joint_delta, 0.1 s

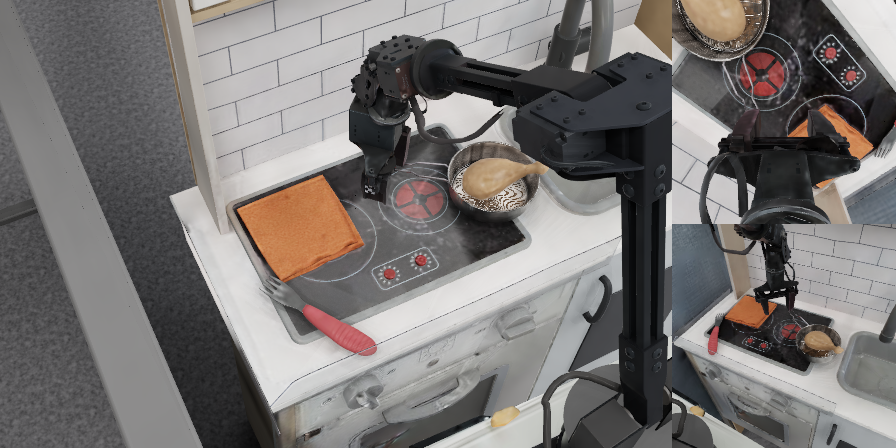R joints 8 21 11 2 59 -39, 341 51 65, -2 0 -100, -71 70 1, 50. Camera -158 331 766, 53 -24 -81, -41 -91 0

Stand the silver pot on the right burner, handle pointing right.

R457499505501494386499
